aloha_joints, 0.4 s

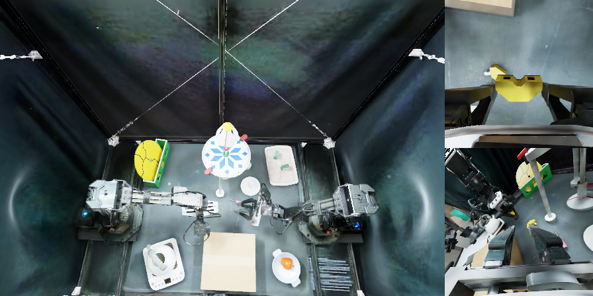R joints 0 -3 65 16 -52 29, 37 -74 146, 20 96 -20, 77 -29 -57, 30. L joints 3 10 12 0 67 86, 30 83 100, 0 2 -100, -10 99 2, 53. Camera -204 -2 1250, 43 0 -90, 1 -100 1
[0.057, 0.180, 0.212, 0.002, 1.166, 1.507, 0.80, -0.001, -0.058, 1.127, 0.278, -0.899, 0.500, 0.45]

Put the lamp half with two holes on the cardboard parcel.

[-0.034, 0.218, 0.083, -0.003, 1.247, 1.760, 0.19, -0.023, -0.138, 1.172, -0.009, -0.817, 0.419, 0.45]
